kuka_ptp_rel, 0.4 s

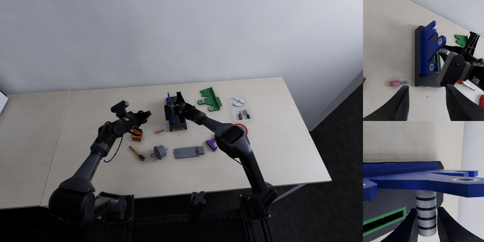R joints 38 135 -104 -34 24 -37, 510 38 94, 68 24 -69, 69 11 72, 18. L joints -11 72 -49 -28 27 -10, 340 190 245, 69 -33 -64, 9 -84 54, 38. Camera -173 20 1005, 54 0 -84, -2 -100 -1

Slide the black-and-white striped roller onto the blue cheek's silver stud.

R: PTP_REL {A1 -0.01, A2 -0.08, A3 -0.12, A4 0.21, A5 0.14, A6 -0.22}
R: GRIP(33.2)
L: GRIP(38.2)
